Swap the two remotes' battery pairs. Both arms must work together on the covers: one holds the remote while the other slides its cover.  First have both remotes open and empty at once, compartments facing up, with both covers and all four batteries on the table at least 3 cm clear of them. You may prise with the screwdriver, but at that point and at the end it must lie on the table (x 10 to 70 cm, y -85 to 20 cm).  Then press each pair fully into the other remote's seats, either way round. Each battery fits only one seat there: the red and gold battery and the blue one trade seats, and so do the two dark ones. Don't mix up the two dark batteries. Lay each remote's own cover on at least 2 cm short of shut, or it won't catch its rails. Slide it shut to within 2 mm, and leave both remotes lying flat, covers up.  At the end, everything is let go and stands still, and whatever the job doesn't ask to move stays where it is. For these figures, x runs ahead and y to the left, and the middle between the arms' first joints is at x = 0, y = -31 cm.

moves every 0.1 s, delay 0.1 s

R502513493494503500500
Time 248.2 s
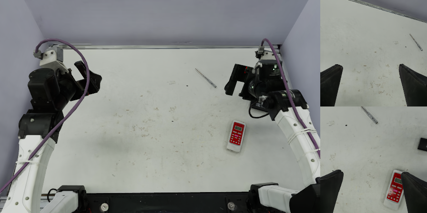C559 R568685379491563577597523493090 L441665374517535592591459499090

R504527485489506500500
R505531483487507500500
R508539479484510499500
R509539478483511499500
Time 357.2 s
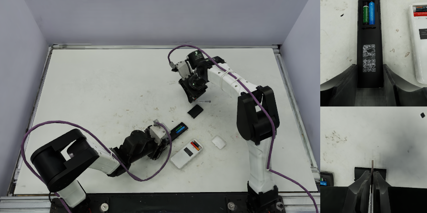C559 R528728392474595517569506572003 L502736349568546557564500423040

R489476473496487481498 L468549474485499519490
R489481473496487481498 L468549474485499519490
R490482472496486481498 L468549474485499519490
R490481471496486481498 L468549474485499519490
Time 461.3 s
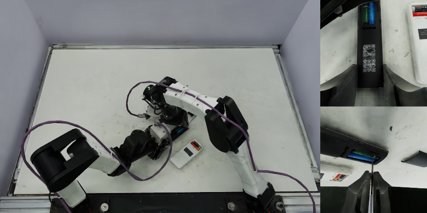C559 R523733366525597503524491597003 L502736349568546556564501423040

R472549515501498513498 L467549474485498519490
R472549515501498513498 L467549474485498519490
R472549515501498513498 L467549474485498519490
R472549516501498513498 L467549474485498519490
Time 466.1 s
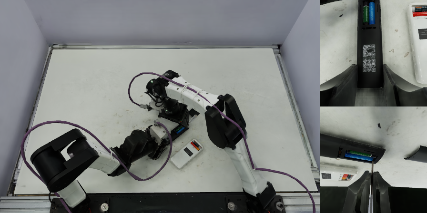C559 R523732366522597495543495590003 L502736349568546556564500423040

R497496502502500503498 L467549474485499519490
R497496502502500503498 L467549474485499519490
R497496502502500502498 L467549474485499519490
R498497501 L467549474485499519490
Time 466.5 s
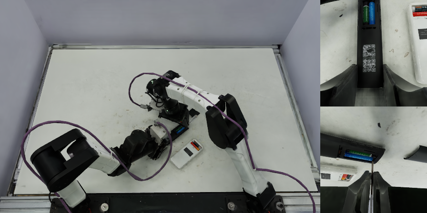C559 R522732367520598497543494590003 L502736349568546556564500423040

L467549474485499519490
L467549474485499519490
L467549474485499519490
R500502498 L467549474485499519490
R501505498498500499498 L467549474485499519490
R501505498 L467549474485499519490
R501505498 L467549474485499519490
R501505498 L467549474485499519490
R501505498 L467549474485499519490
R500505498 L467549474485499519490
R501504498 L467549474485499519490
R501504498 L467549474485499519490
R501504498 L467549474485499519490
R501504498 L467549474485499519490
R501504499 L467549474485499519490
R501504499 L467549474485499519490
R501503499 L467549474485499519490
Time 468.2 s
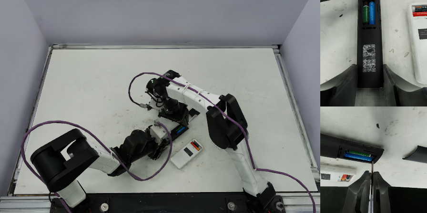C559 R522732367521598497543494590003 L502736349568546556564500423040

L467549474485499519490
L467549474485499519490
R500503499 L467549474485499519490
R500504499499500499498 L467549474485499519490
R496510501499501501498 L467549474485499519490
R493514503500501502498 L467549474485499519490
R491515504500501503498 L467549474485499519490
R489518506501501504498 L467549474485499519490
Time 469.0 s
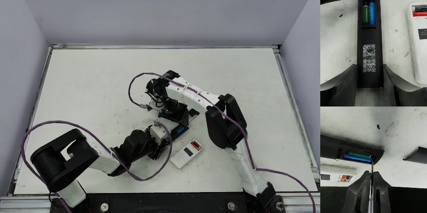C559 R523732367521598496543494590003 L502736349568546556564500423040

R488519507501501505498 L467549474485499519490
R486521507502501505498 L467549474485499519490
R485522509502501506498 L467549474485499519490
R483524510502501507498 L467549474485499519490
R481526511503501508498 L467549474485499519490
R481525511503501508498 L467549474485499519490
R481525511503501508498 L467549474485499519490
R481525511503501508498 L467549474485499519490
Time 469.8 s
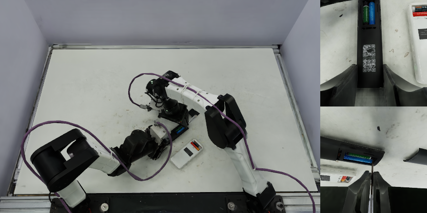C559 R522733367521598496543495590003 L502736349568546556564500423040

R481524511503501508498 L467549474485499519490
R481524511503501508498 L467549474485499519490
R481524511503501508498 L467549474485499519490
R481524511503501508498 L467549474485499519490
R481524511503501508498 L467549474485499519490
R481524511503501508498 L467549474485499519490
R481524511503501508498 L467549474485499519490
R481524511503501508498 L467549474485499519490
R479528513504501509498 L467549474485499519490
R478532515505501510498 L467549474485499519490
R476534517505501510498 L467549474485499519490
R475537518506501511498 L467549474485499519490
R474539520506501511498 L467549474485499519490
R474539520506501512498 L467549474485499519490
R472541521507501512498 L467549474485499519490
R470543522507501513498 L467549474485499519490
R470543523507501513498 L467549474485499519490
R470542523507501513498 L467549474485499519490
R470542523507501513498 L467549474485499519490
R470542522507501513498 L467549474485499519490
R470542522507501513498 L467549474485499519490
R470541522507501513498 L467549474485499519490
R470541522507501513498 L467549474485499519490
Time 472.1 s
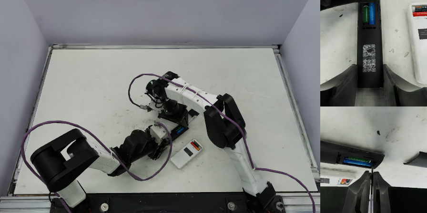C559 R522734367521598496543495590003 L502736349568546556564500423040

R470541522507501513498 L467549474485499519490
R470540522507501513498 L467549474485499519490
R470540522507501513498 L467549474485499519490
R470540522507501513498 L467549474485499519490
R470539522507501513498 L467549474485499519490
R471539522507501513498 L467549474485499519490
R471539522507501513498 L467549474485499519490
R484528513500500513498 L467549474485499519490
R497517504492499513498 L467549474485499519490
R500511504488499517498 L467549474485499519490
R502506505486499520498 L467549474485499519490
R503503504485499520498 L467549474485499519490
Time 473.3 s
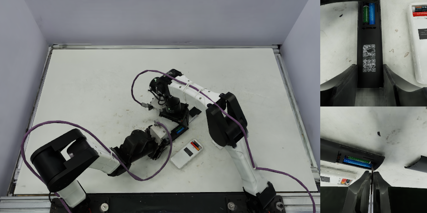C559 R523735367511599487545507589003 L502736349568546556564500423040

R504499504485497520498 L467549474485499519490
R504497504485496521498 L467549474485499519490
R504494503485496521498 L467549474485498519490
R504494503490495516498 L467549474485499519490
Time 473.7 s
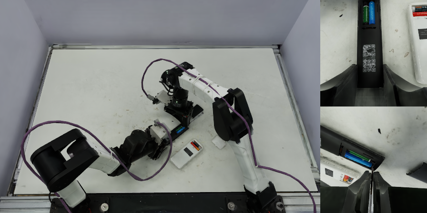C559 R523734368490595471543530585003 L502736349568546556564500423040

R503496502495496509498 L467549474485499519490
R503497503499496503498 L467549474485499519490
R502497503501497501498 L467549474485499519490
R502498504 L467549474485499519490
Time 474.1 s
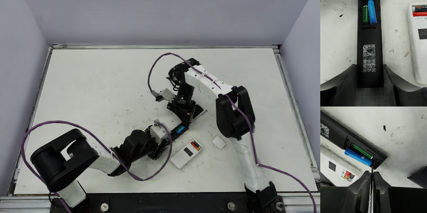C559 R523734367484592465539539584003 L502736349568546556564500423040

R502498504 L467549474485499519490
R504492506 L467549474485499519490
R505487507 L467549474485499519490
R506482508 L467549474485499519490
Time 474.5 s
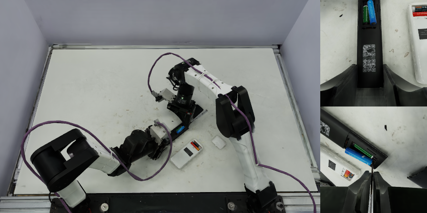C559 R524732368484592465537539584003 L502736349568546556564500423040

R506481506 L467549474485499519490
R504487500 L467549474485499519490
R501492496 L467549474485499519490
R500497495 L467549474485499519490
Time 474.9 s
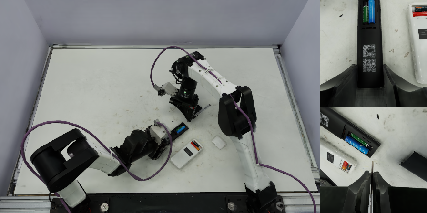C559 R526728371483593467537537585003 L502736349568546556564500423040

R499498496 L467549474485499519490
R498499497 L467549474485499519490
R497499498 L467549474485499519490
R497499498 L467549474485499519490
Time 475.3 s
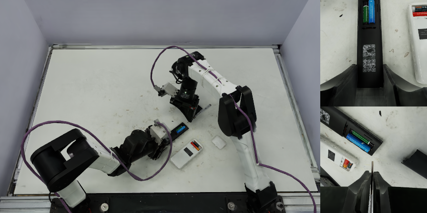C559 R526728370484593466537538585003 L502736349568546556564500423040

R497499498 L467549474485499519490
R497499498 L467549474485499519490
R498499499 L467549474485499519490
R498500499 L467549474485499519490
R502499489501505493498 L467549474485499519490
R506499478502510487498 L467549474485498519490
R510499468503514481498 L467549474485499519490
R510492466507515479498 L467549474485499519490
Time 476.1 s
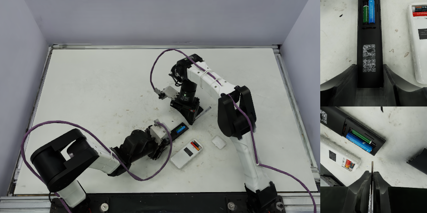C559 R529731364493592462546537581003 L502736349568546556564500423040

R509485471511516480498 L467549474485499519490
R510485474512517480498 L467549474485499519490
R509489483510514485498 L467549474485499519490
R509493485509513486498 L467549474485499519490
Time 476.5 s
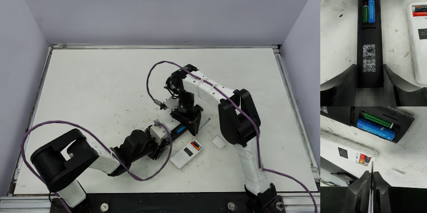C559 R530728355505594466559524577003 L502736349568546556564500423040

R508494486508512487498 L467549474485499519490
R509494483508511487498 L467549474485499519490
R507491486508509490498 L467549474485499519490
R506494489507507492498 L467549474485499519490
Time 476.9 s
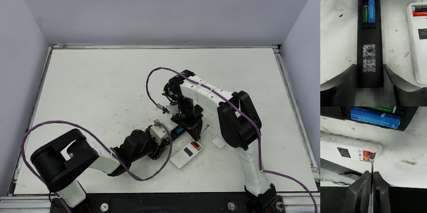C559 R533729349516593468570512570003 L502736349568546556564500423040

R505496493507506494498 L467549474485499519490
R505500494506505495498 L467549474485499519490
R505501494506504495498 L467549474485499519490
R504501494506503496498 L467549474485499519490
